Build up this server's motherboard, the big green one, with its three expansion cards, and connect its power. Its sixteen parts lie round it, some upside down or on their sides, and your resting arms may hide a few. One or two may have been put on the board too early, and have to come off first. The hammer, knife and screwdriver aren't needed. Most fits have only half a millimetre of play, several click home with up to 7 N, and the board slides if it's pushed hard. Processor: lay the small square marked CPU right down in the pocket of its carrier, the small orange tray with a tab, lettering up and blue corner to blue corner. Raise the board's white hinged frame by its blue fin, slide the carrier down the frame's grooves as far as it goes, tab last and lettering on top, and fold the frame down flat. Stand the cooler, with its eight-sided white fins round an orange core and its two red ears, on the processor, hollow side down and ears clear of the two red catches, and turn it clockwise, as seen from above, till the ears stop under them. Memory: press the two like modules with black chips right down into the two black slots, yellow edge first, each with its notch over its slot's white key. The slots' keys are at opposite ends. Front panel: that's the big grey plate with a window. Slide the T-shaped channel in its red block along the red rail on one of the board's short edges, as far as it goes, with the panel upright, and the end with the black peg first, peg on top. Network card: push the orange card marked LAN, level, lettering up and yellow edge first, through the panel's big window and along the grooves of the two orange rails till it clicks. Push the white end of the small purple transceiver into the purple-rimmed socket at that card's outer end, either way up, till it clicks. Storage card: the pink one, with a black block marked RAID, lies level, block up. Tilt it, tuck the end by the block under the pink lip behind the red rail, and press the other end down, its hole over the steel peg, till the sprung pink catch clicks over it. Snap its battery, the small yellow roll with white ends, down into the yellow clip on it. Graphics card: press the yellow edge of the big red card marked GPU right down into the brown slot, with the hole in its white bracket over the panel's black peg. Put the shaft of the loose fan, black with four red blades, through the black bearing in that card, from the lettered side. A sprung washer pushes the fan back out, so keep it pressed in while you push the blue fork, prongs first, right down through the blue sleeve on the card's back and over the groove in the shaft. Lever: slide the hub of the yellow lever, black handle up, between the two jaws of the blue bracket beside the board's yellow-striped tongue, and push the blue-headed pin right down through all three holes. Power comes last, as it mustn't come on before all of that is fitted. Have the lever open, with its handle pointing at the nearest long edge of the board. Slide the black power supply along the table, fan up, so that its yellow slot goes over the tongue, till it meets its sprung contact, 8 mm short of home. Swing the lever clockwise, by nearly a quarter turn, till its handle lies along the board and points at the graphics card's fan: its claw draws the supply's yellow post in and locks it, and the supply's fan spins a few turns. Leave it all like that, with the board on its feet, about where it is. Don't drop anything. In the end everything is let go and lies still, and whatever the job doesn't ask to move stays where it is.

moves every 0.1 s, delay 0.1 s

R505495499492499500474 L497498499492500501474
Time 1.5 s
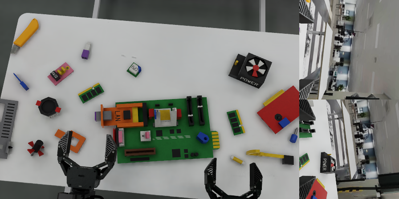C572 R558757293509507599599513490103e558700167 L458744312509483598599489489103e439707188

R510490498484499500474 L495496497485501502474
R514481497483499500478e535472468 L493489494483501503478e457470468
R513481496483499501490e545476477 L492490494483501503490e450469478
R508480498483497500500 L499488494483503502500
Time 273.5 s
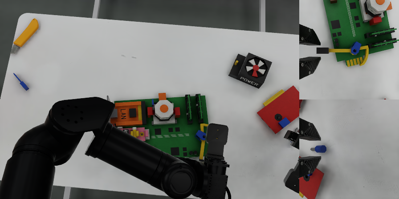C572 R612780307516595528412500548033e631662232 L536768285504597525599500485024e454679288

R498501499
hold
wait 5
R501510503
R502520506500499500500
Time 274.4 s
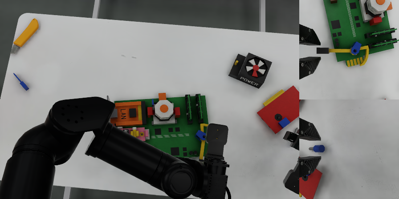C572 R612781307515595528412500548033e630663231 L536768284504597524599500485024e455679288

R502519504
R502513501
R501506500
R500503499
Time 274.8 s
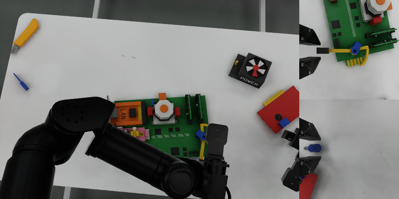C572 R613787309515595528412500548033e628666234 L536768284504597524599500485024e455679288

R500501499500499500475
R499501499500499500475
R499501499500500500481
R499501499500500500491
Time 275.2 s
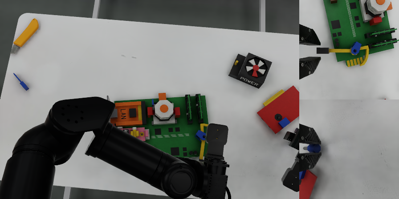C572 R613787309515595528412500547017e628667234 L536768284504597524599500485024e455679288

R499501499500500500491
R499500499500500500491
R499489499
R499478499
R502465502
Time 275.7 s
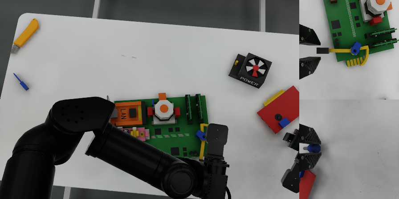C572 R612785307515595527412501547017e629665233 L536768284504597524599500485024e455679288

R501458506
R501472506
R500488506
R501497502
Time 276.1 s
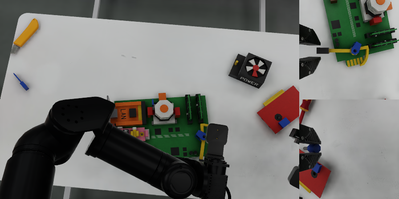C572 R612774308515595528412500547017e632660230 L536768284504597524599500485024e455679288

R501498501
R501498502
R501498502
R502498501
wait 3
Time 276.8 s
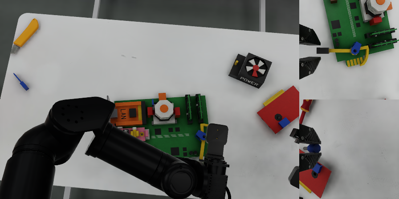C572 R612774308515595528412500547017e632660230 L536768284504597524599500485024e455679288

hold
R488498501497504506490
R476496501493508511490
R473493504492509513490
R474494504492509513490
R475494503492509512490
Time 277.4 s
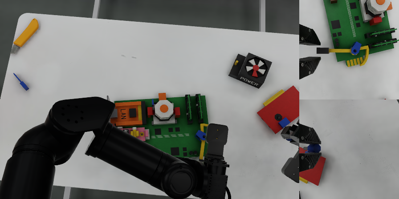C572 R603772308502599517418492557017e631660233 L536768284504597524599500485024e455679288

R474494503492509512490
R474495503493509513490
R474495503492509513490
R474495501492509512490
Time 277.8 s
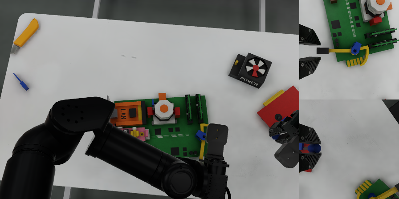C572 R591770308485599506429485569018e628663238 L536768284504597524599500485024e455679288

R473495503492510512490
R473496501492510513490
R473497500492509513490
R474497499491509512490
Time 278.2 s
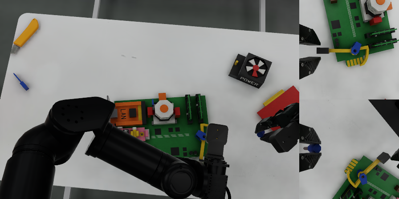C572 R580767309466594498443481580018e626666241 L536768284504597524599500485024e455679288

R473497500491509513490
R473497500491509513490e491516503
R474498498491509512490e491517501
R472497499491510513490
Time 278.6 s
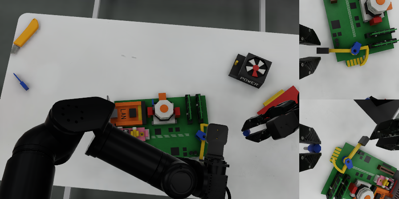C572 R568764309449585492457482589018e622670244 L536768284504597524599500485024e455679288

R473498499491510513490
R473498499491510513490
R473498498491509513490
R473498499491509513490
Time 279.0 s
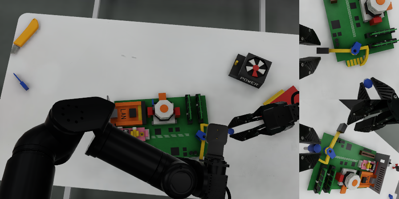C572 R557762310432572491473487595018e619675244 L536768284504597524599500485024e455679288

R473498499491509513490
R485501498494506507490
R487502497495505506490
R483498499495506508490
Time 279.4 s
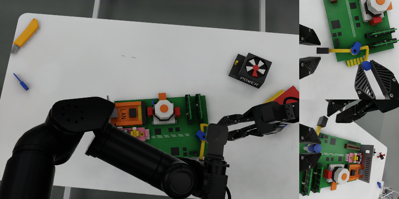C572 R548760310421560492485494599018e616680244 L536768284504597524599500485024e455679288

R482500499494506508490
R490502499496503504490
R496507499498502502490
R498510499
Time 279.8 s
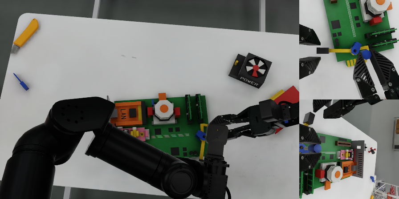C572 R543759310415553494491498600018e614682244 L536768284504597524599500485024e455679288

R497511498
R497509499499501501490
R497509499
R497510498498501501490
